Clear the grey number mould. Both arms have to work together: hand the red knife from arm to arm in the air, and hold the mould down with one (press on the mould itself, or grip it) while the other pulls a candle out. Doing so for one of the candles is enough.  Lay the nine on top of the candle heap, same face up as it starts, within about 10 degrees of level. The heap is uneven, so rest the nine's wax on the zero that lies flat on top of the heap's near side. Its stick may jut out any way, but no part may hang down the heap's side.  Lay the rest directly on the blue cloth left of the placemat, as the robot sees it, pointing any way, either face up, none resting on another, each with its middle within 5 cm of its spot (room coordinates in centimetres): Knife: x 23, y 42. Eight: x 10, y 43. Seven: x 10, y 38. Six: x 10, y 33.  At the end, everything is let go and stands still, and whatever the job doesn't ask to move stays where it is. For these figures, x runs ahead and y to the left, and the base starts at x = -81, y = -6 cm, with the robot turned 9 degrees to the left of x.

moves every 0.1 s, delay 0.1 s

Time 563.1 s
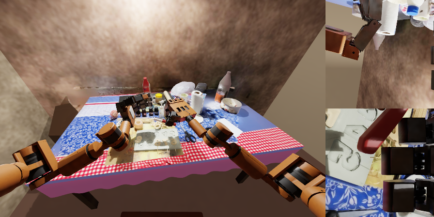C535 R511623390476597493464484408012e617617294 L478581394594467504522571567091e390609298 E500536

R472439497487515530500e446504497
R481443496486515530500e448502494
R490454495486513527500e453500492
R495464495487512524500e460499492
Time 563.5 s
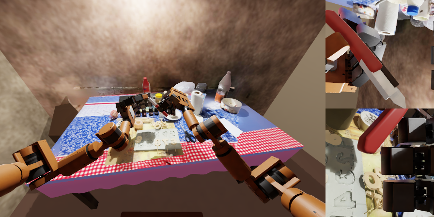C535 R499594388431571486460446426012e593619293 L478581394594467504522571567091e390609298 E500536

R499476496490509518500e471498493
R500487498494505510500e483499495
R500496499497502504500e493499498
hold
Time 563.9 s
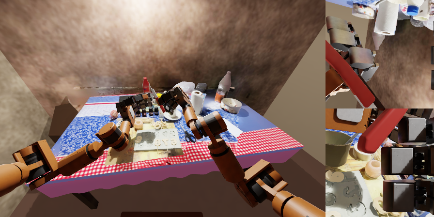C535 R498585387416552487467429438012e582618290 L478581394594467504522571567091e390609298 E500536

hold
hold
hold
L504499502502501499486
L507498504503503498486
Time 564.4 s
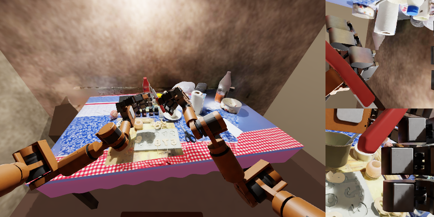C535 R498585387415551486467428439012e581618290 L478581395594466504522571567082e390609298 E500536

L509499505503504498500
L508499505503503499500
L504499502
L506495501500500500485
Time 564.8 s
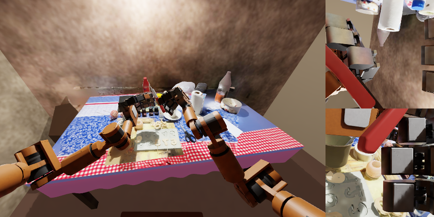C535 R498585387415551486467428439012e581618290 L481581397593464499527568568076e392609298 E500536

L509492501500500500486
L508492500
L508493500500500500492
L510493501499499499494
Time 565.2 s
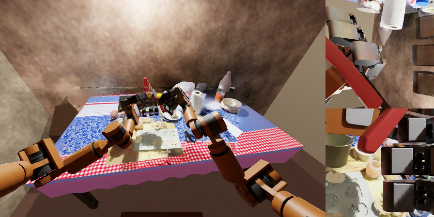C535 R498585387415551486467428439012e581618290 L485578397593464498527568569056e395608300 E500536

L509493501
L506494501501500500500
L503497500
hold
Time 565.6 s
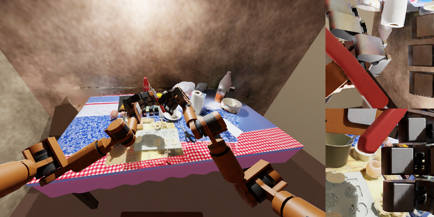C535 R498585387415551486467428439012e581618290 L488576397593464499527568569054e398607301 E500536

hold
hold
L501500500500501500489
L501499499500501500489
L502499499
